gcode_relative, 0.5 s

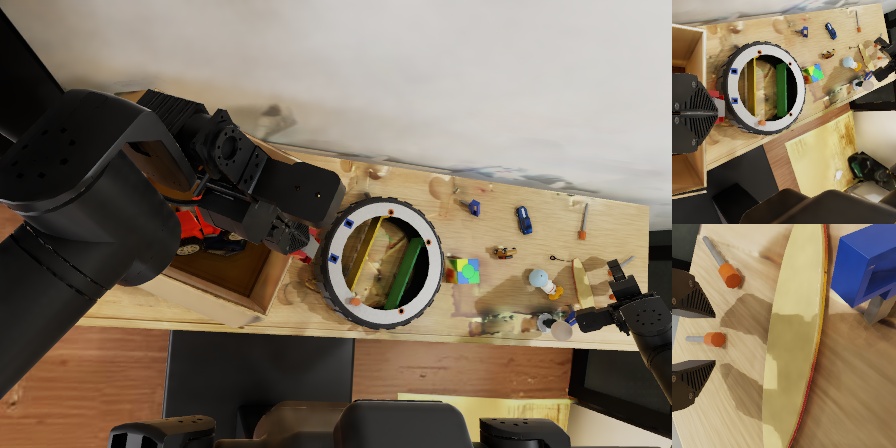R 322 -822 29, 36 -57 -74, 84 54 0, 41. L 314 113 419, -20 -54 -82, -94 34 0, 0. Camera 277 230 1019, 9 -27 -96, 8 -96 28

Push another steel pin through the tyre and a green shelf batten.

T1 G91 G1 X1.8 Y-2.2 Z-3.1 A0.1 B-0.1 C-0.1 S0.0
